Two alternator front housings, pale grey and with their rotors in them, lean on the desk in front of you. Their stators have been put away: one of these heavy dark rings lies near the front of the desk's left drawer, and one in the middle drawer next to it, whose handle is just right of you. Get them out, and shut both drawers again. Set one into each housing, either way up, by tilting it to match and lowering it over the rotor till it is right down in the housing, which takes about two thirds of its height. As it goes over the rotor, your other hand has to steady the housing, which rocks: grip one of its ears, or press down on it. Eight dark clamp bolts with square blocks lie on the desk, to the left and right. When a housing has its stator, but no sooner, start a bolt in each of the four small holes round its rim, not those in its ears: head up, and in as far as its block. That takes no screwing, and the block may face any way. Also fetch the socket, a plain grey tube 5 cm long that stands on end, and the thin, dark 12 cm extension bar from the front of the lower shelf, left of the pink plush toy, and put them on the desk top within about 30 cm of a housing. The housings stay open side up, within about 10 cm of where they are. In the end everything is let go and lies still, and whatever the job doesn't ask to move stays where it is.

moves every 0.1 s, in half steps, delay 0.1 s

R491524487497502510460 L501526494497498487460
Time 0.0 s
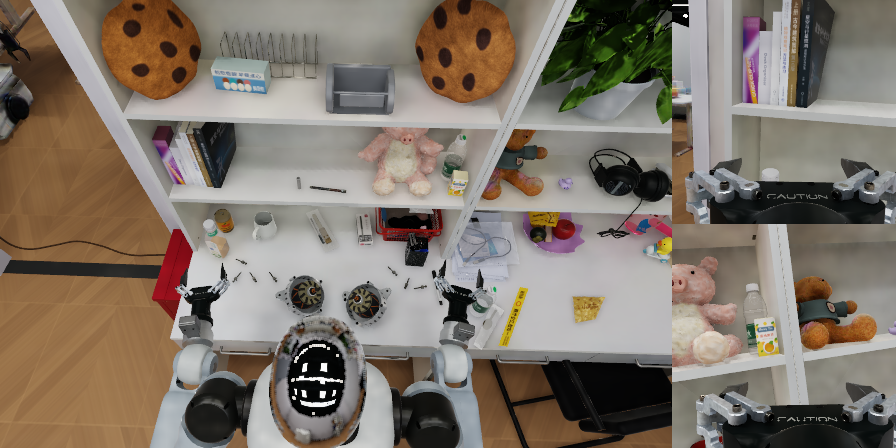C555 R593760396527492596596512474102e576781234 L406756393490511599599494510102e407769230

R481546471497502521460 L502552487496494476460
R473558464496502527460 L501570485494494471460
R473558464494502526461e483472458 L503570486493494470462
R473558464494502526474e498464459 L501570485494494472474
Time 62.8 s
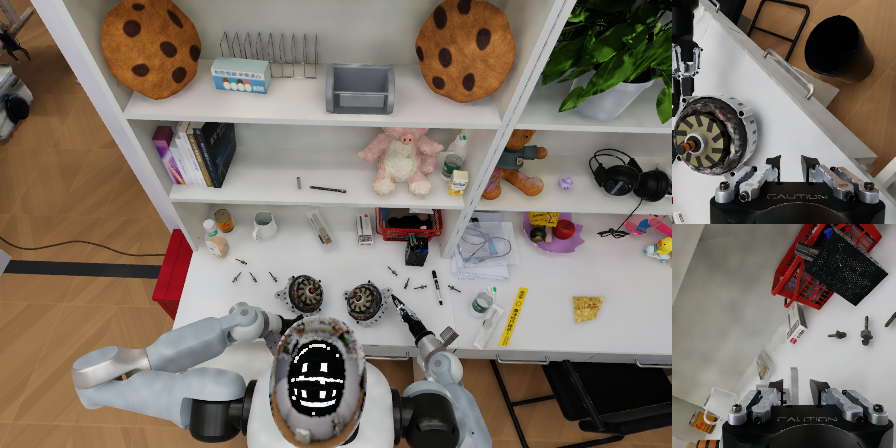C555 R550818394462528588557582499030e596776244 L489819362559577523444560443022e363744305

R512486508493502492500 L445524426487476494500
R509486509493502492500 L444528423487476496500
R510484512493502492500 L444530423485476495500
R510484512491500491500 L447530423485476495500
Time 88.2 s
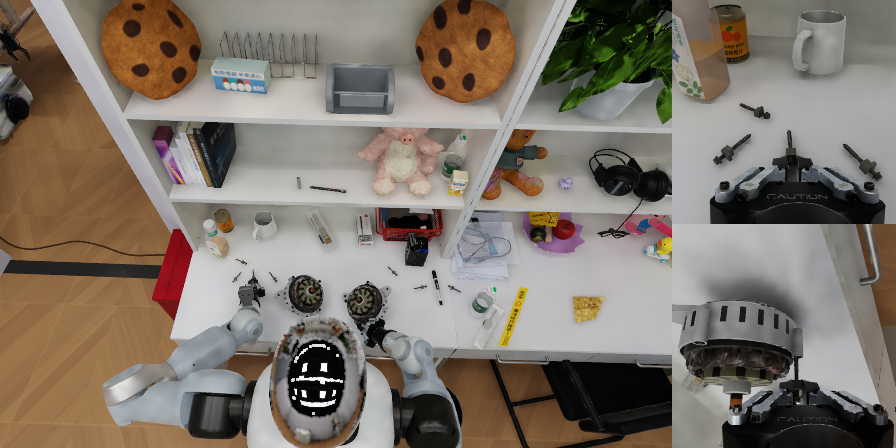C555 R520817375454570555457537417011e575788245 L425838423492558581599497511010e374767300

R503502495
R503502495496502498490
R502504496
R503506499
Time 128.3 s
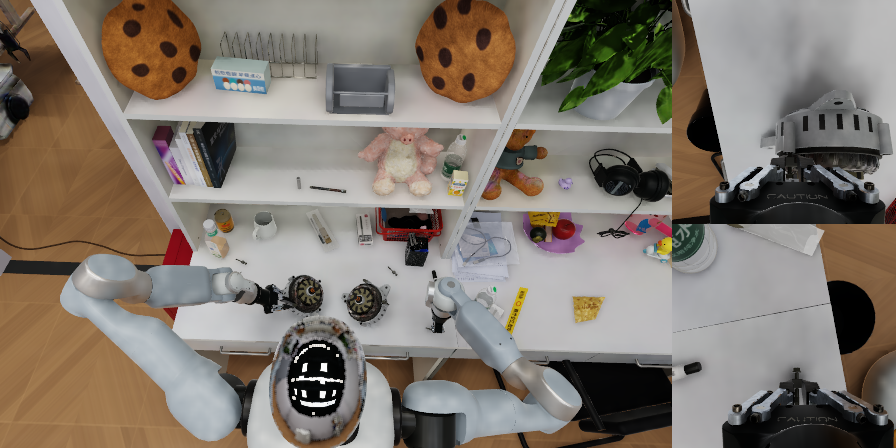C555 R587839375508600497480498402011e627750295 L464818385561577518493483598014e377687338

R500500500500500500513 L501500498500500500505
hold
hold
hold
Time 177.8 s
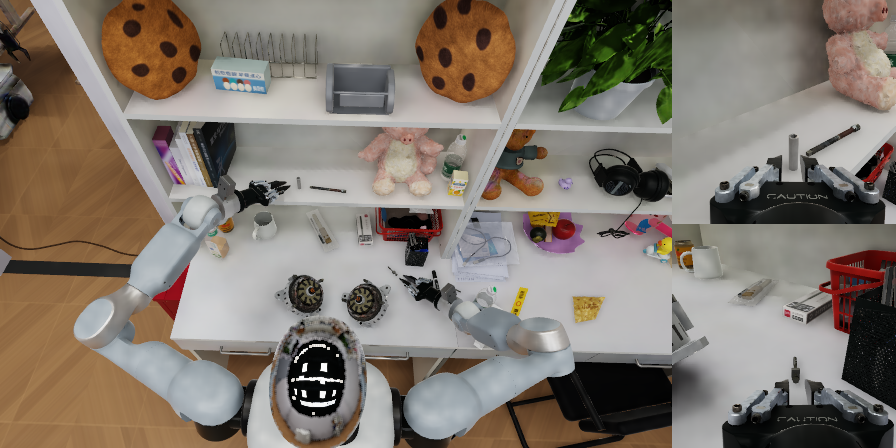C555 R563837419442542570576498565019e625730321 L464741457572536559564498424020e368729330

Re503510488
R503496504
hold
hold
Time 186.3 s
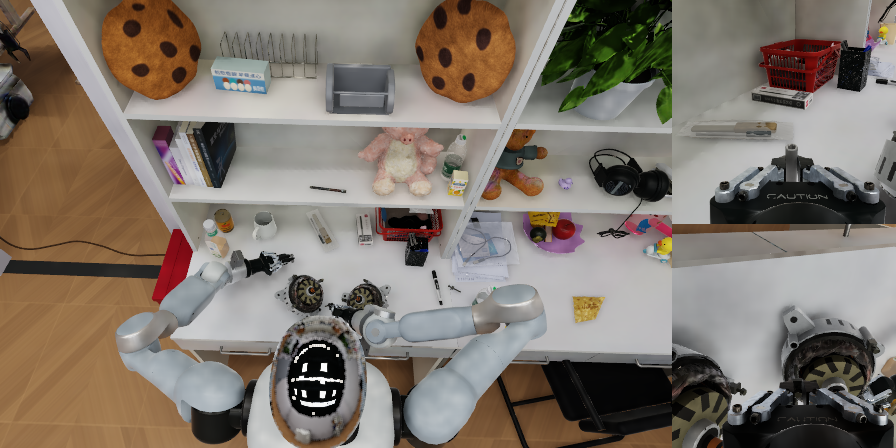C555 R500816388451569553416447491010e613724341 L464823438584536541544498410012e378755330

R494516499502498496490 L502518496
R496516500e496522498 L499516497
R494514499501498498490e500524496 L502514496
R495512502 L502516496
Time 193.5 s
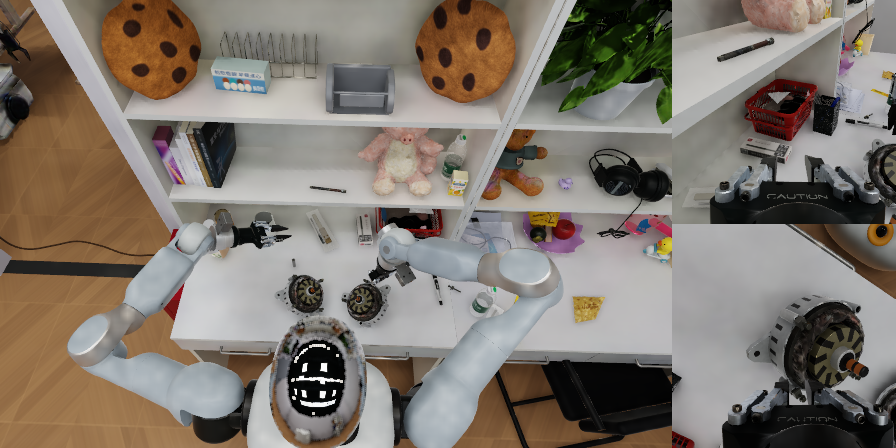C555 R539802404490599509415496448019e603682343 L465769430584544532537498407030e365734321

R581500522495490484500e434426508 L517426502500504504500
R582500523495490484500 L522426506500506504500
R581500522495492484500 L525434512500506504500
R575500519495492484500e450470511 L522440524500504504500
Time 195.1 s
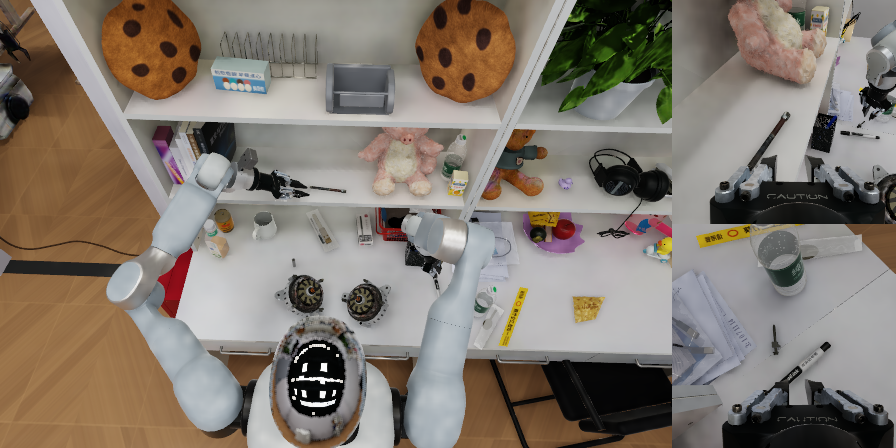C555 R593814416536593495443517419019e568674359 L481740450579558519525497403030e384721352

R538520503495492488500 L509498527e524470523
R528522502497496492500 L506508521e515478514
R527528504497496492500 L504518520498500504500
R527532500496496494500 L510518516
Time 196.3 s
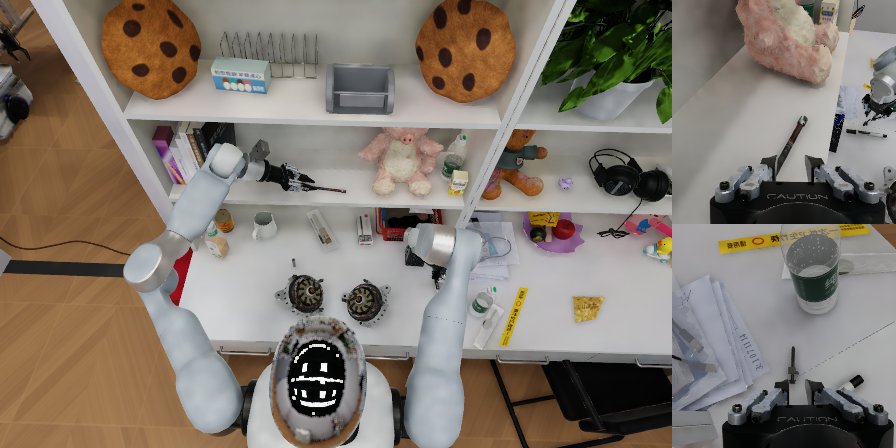C555 R604828417546589493452518414019e568688365 L486744458578560516523496403030e393716359

R500510500 L503506504
R500504500 L499506502
L499506502
L500506500
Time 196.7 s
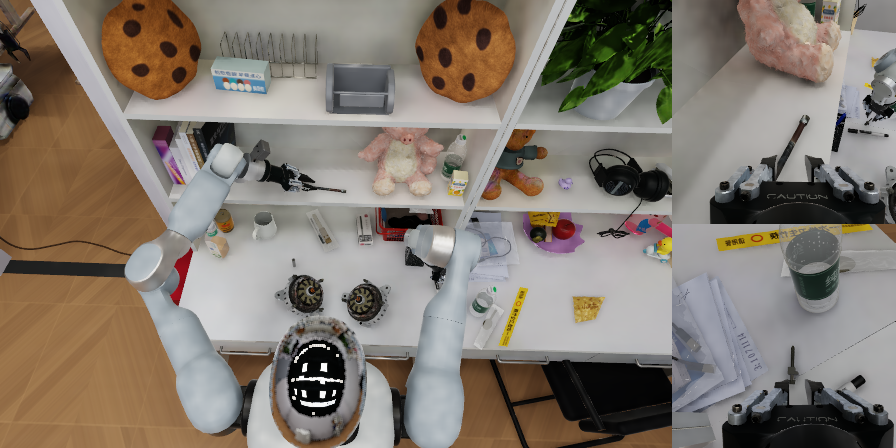C555 R604830417546589493452518414019e568690365 L486744459578560516523496403030e393716360

L500504500
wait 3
R503506499500502500507 L506504501
R505510498500502500507 L510506503
R507510499500502500505 L511506501
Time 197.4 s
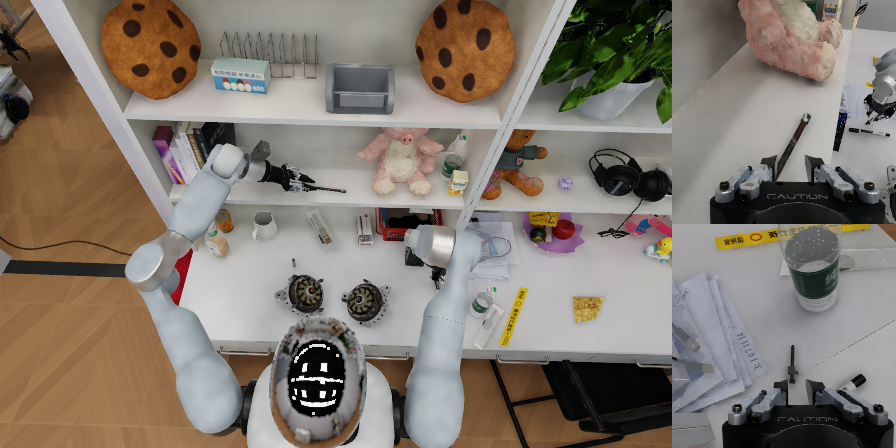C555 R605830417546589493451518414023e568690365 L487745459578560517524496403030e393716360

R507508499 L510506503
R507510499 L512508503
R507510499 L510506503
R507510499501502498500 L510504503e502490501
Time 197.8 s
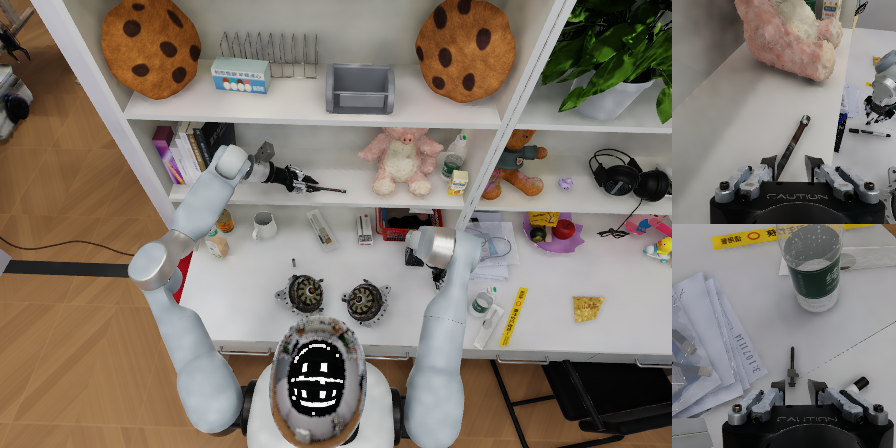C555 R606832417545589493451518415025e569692366 L489747459578560516523496403030e394716361

R509510500 L509506504e504488502
R507508499 L507506504
R507508499498502499500 L507504504
R509510500 L511504505
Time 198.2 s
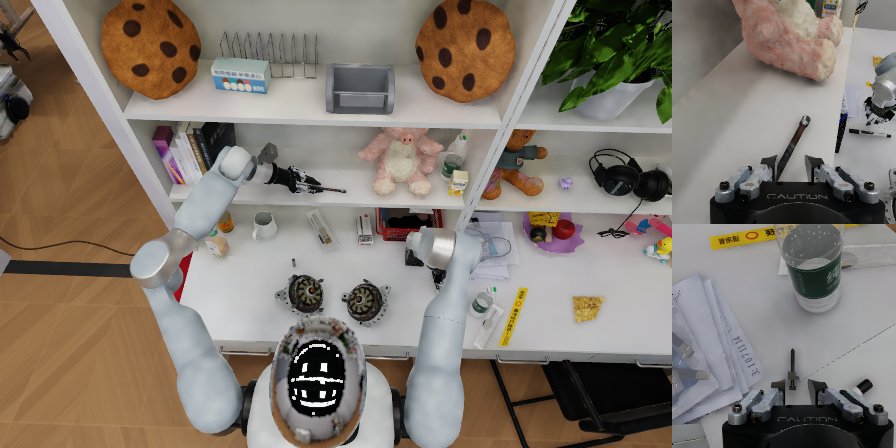C555 R607834417546589492450519415025e569694366 L491748460578560516523496403030e395715361

R509510500 L510504503
R510508498 L510506503
R510508498500502500500 L509506504
R510508498 L510506503
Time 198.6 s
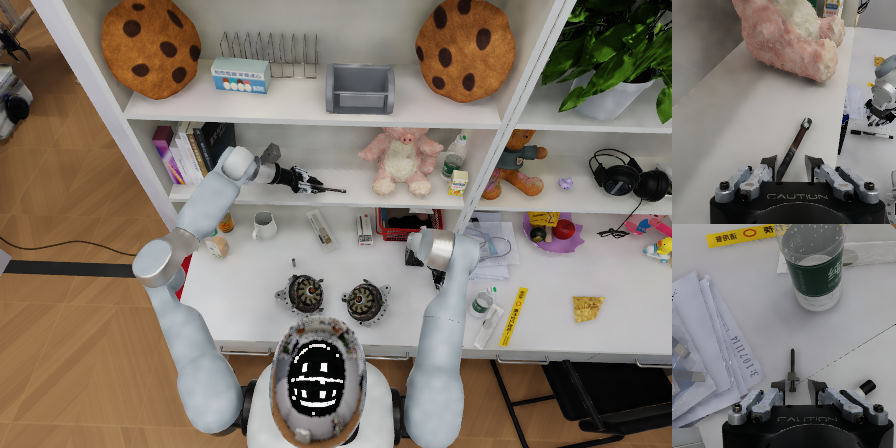C555 R608836417546589492449518416025e570696366 L493749460578560516523496403030e397715362

R509508500 L510506503e502490501
R507508499 L511506505e504488502
R505506498 L507504504
R505506498 L505504503
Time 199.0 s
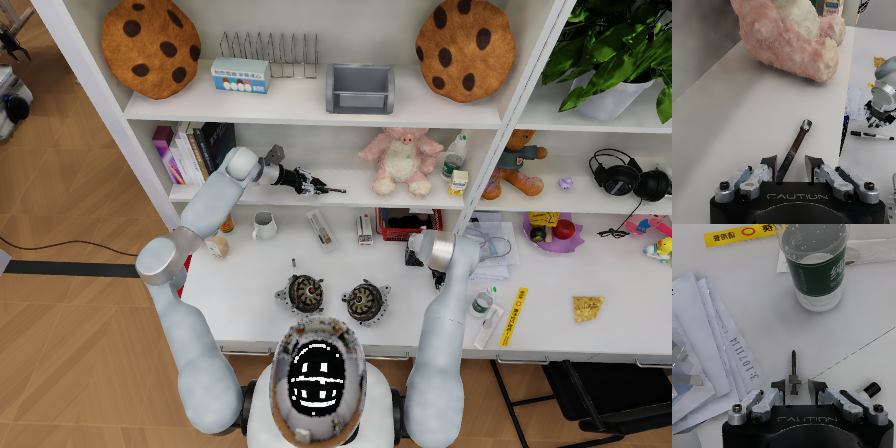C555 R609838417546589491449518416025e570698367 L496751461578560516523496403030e398715363

R504506500 L505504503
R504508500 L508506502
R504508500 L507506504
R500500500 L500500500
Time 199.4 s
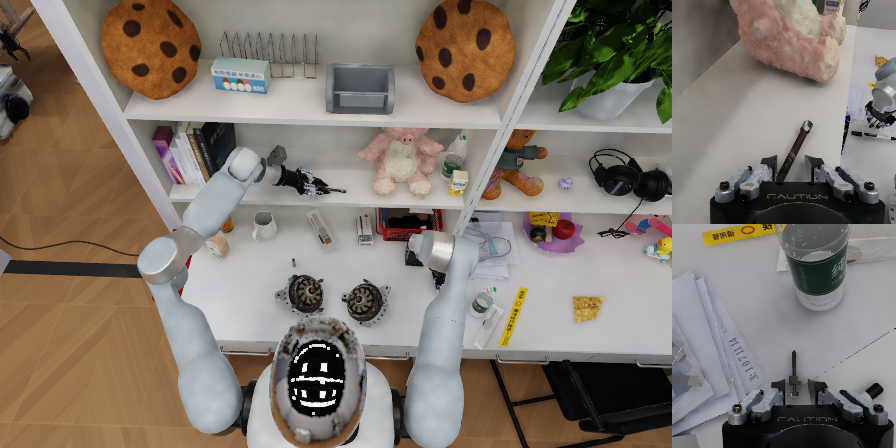C555 R610839417546589491449519416026e570699367 L497752461578560516523496403030e399715363

R500500500 L500500500
hold
hold
R501500498500500500474 L499502502
R501500498500500500474 L502506501
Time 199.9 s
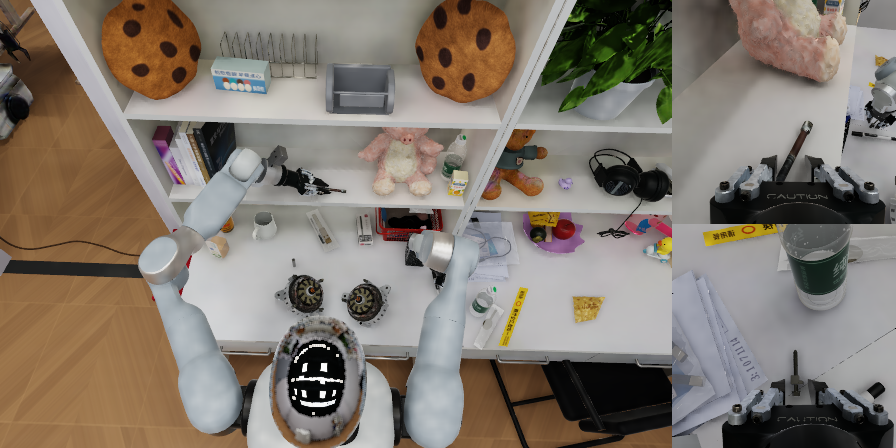C555 R610839417546589492448519416021e570699367 L497752461578560516523496403030e399715364

R501500498500500500484 L502508501
R501500498500500500487 L500512500
R501500498500500500487 L500516500
R500500500500500500487 L498518499
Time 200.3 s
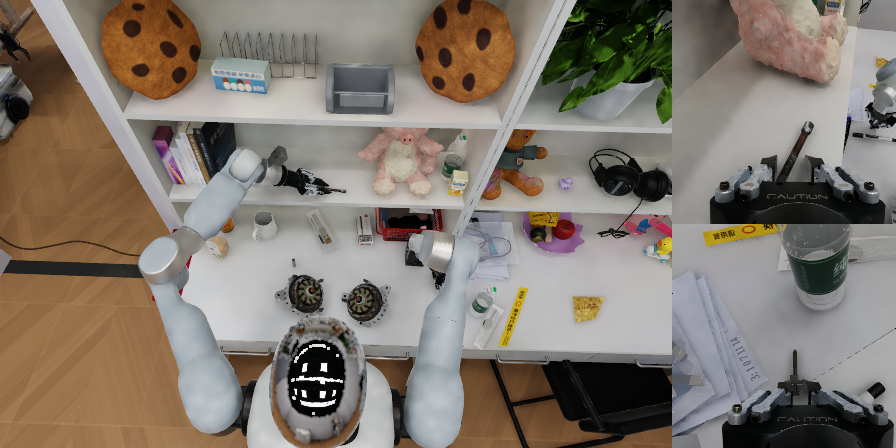C555 R610839417546589492449519416014e570699367 L498752461579559517523496403030e399715364

L498518499
L500500500500500500500
hold
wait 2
L500504500500500500470
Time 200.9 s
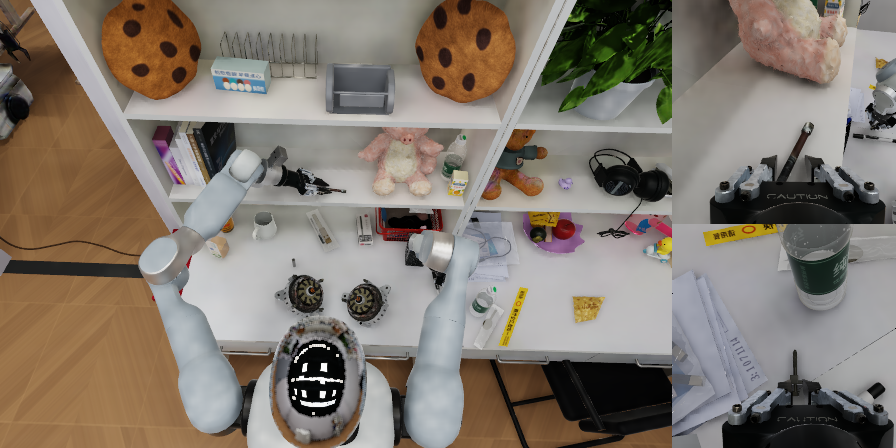C555 R610839417546589492449519416014e570699367 L498752462579559517523497403030e399716364

L500504500500500500470
L500504500500500500481
L500502500500500500490
L500502500500500500491
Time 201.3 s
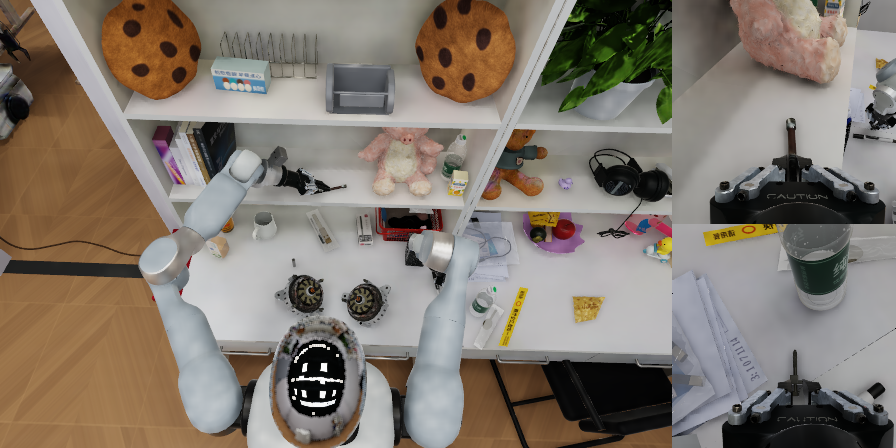C555 R610839417546589492449519416014e570699367 L498752462579559517523497403010e399716363

L500502500500500500491
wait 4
R500474500 L495474493
R500446500 L491446487
R487434494503498504490 L477442469
R476440481505496507490 L467454455
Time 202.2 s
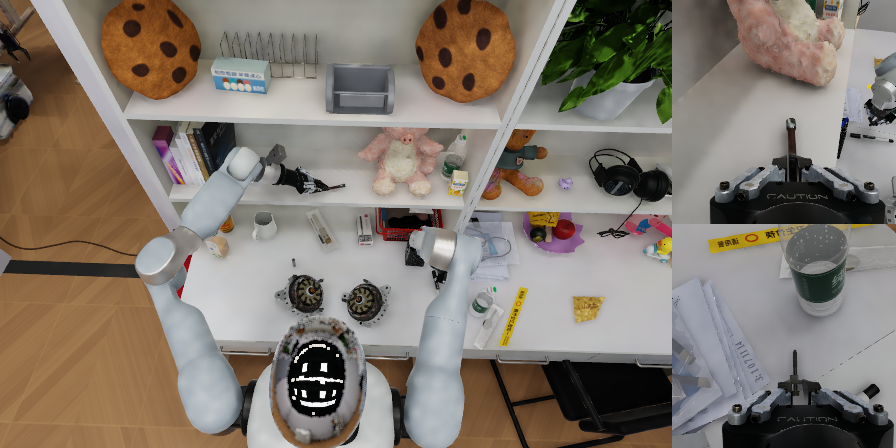C555 R609833417545589492449518416014e571693365 L496748459578560517524496403010e396714362

R460458467506494510490 L459474447
R451470463507494512490 L464474442
R446476460506494514490 L464482442
R448474461506494514490 L460492445
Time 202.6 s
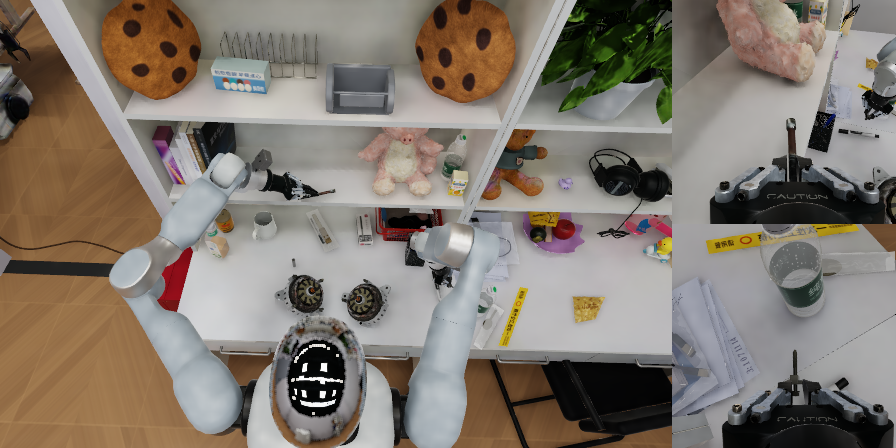C555 R602824411539592498450520415014e574680359 L488745449579560517524496403010e385713353

R445472462509492513490 L460512454
R448472461509492513490 L461526461e461500456
R447474458506494514490e511452463 L466540470e470502465
R448474461506494514490e509454464 L466548479
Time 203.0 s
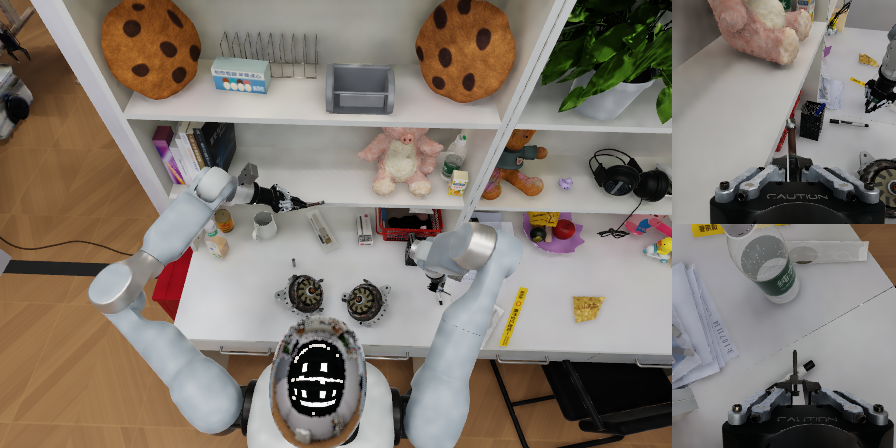C555 R592818404530595506452520414014e579669352 L479749441579559517523496403010e377715345

R452472461507492512490 L469554482
R453474459507494512490 L468554484
R453474459507494512490 L469552487
R451474460509494513490 L469552487
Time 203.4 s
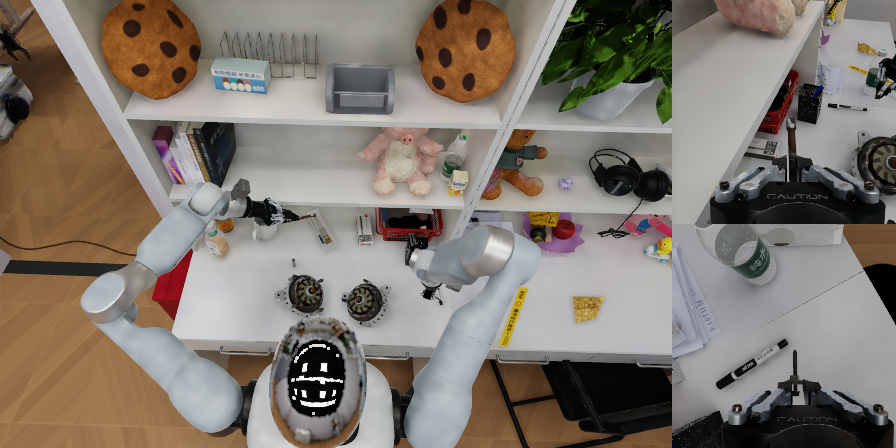C555 R582813397520597513454521413014e582661344 L473761437579559517523497403010e373718339

R450474462509494513490 L467554486
R450476462507492512490 L467554486
R448478466509492513490 L468554489
R446480465510492516490 L468554489e491526482
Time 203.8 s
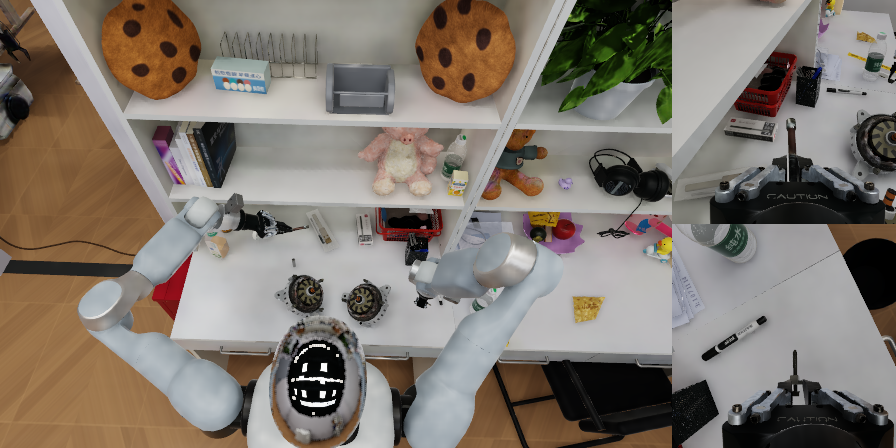C555 R572808390510597520456522413014e587656336 L466774434579559516523497403010e370721336

R443484466510492516490 L464554491e491528482
R443486467510492516490 L465550490
R441490471510492516490e538506472 L464550491
R440492473510492516490e538514476 L464554491
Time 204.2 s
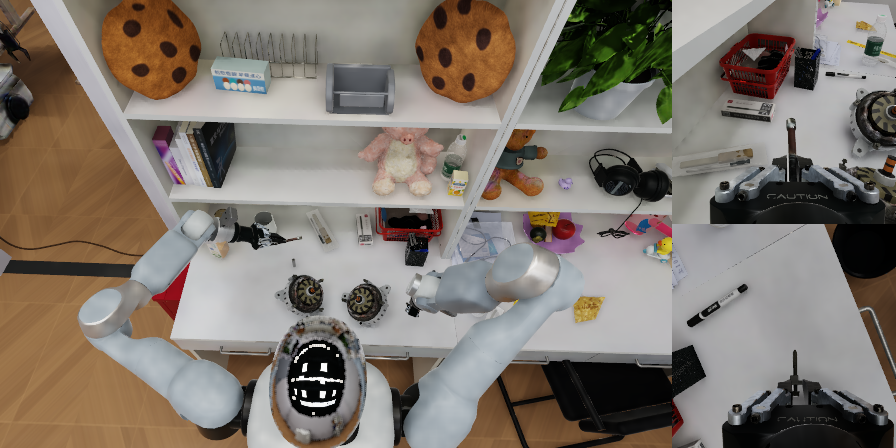C555 R561804384498596528458524412014e593655329 L460786431579559516523497403010e369726333

R434494476512490517490 L465556490
R433496478512490517490 L462554490
R432502480509490518490 L462554490
R433506483509490518490 L462554490
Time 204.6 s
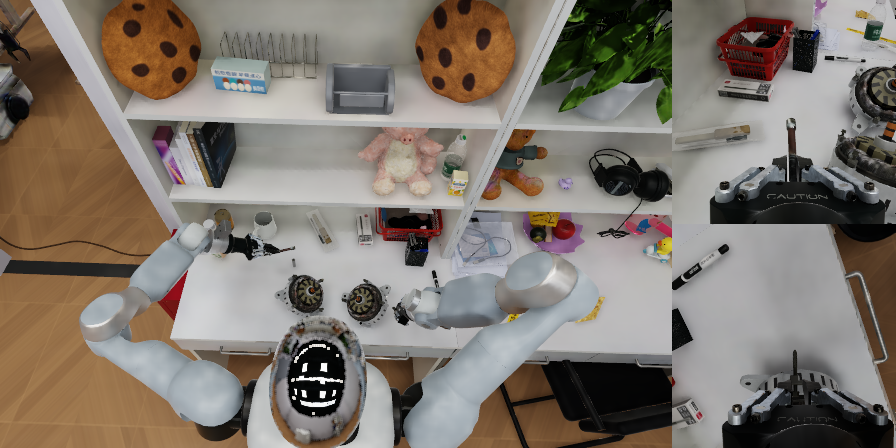C555 R548803380484592535461527412014e599658327 L454798428579559516523497403010e368729331

R434508485511490519490 L462556490
R433508483511490519490 L462556490e502528492
R435510483511492519490 L464556491e504530493
R434510485511492519490 L470550494
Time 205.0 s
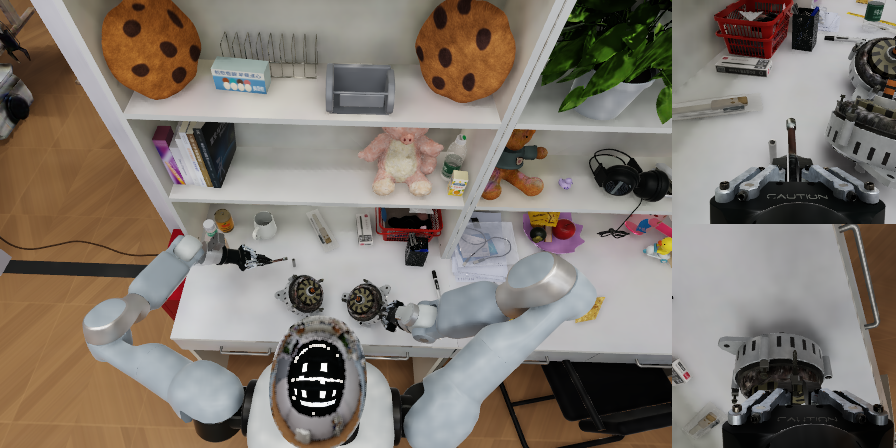C555 R535804377470586541463529412014e603665331 L446812425579560516523496403010e368733329

R434512485509490518490 L469550496
R435510486509490518490 L470552494
R460506491506496510490 L481532497
R467506495505496509490 L489526499
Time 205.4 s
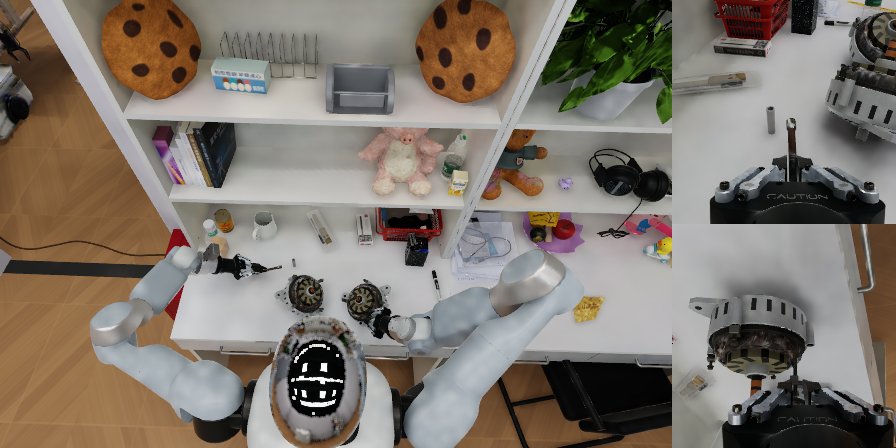C555 R524806375458579545464531412014e605675337 L440823423579559516523496403010e370737329

R458504495508494511490e507540517 L492526503
R464508496506494510490e506542519 L491532500
R475506497503496508490 L492520503
R492508503 L497514505
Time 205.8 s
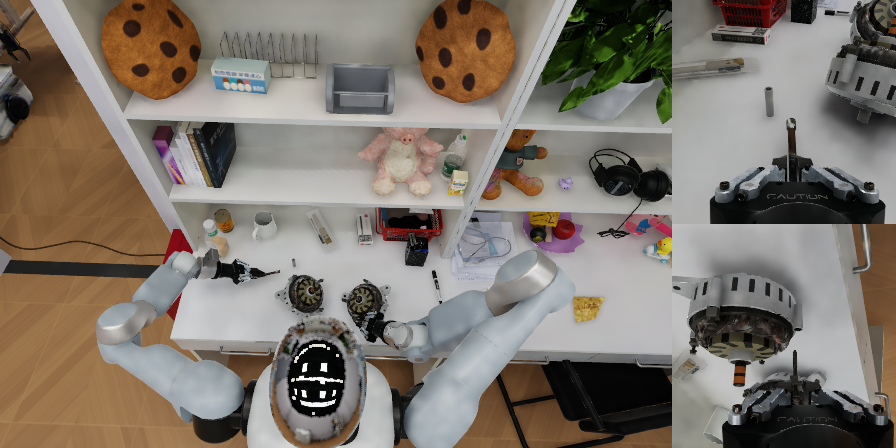C555 R517807373451574546465532412014e606682341 L438829422579559516523496403010e371740330

R498512504 L502512505
R502512505504500502490 L503510504
R500510504 L500508504
R503512504 L501508507
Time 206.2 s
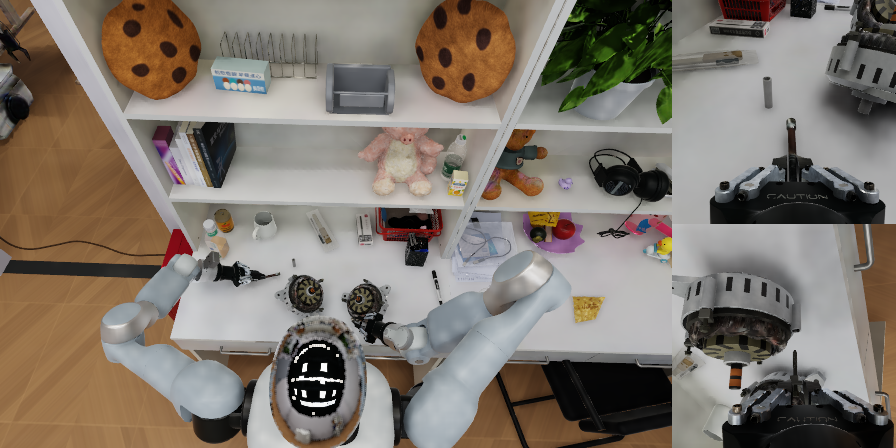C555 R517809373450572547465533412014e606685342 L438833422579559516523496403010e372742331

R503512504 L501508507
R503510504502498501490 L501508507
R501506503 L499502506e504512500
R502502501 L501496507
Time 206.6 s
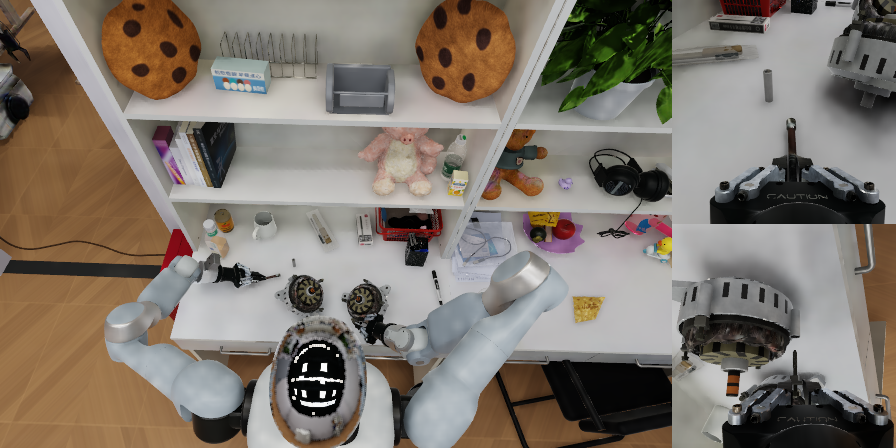C555 R517812374449572547465533412014e606687343 L438836422579560516523496403010e373743332

L502490510
L503490508
L501490507
L501490507
L502492505
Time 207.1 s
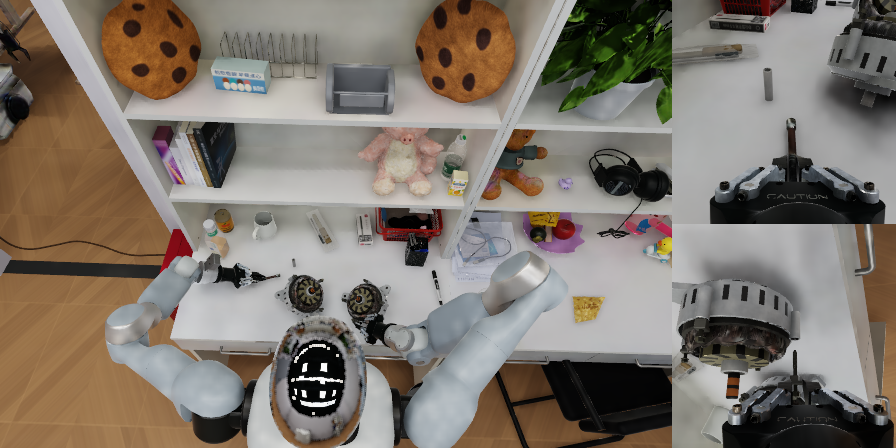C555 R517812374449572547466533412014e606687343 L438836422579559516523496403010e374744331

L500496504
hold
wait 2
R504506502 L502502501
R505512503 L502504501
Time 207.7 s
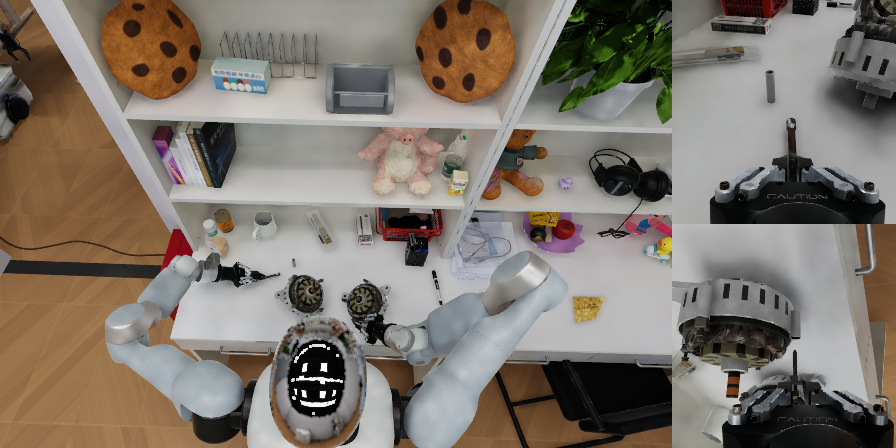C555 R517812374449572547466533412014e606688343 L438835422579559517523497403010e374744332

R507514504 L501504498
R507512504 L499506497
R508512502 L499510497
R508512502 L498510499
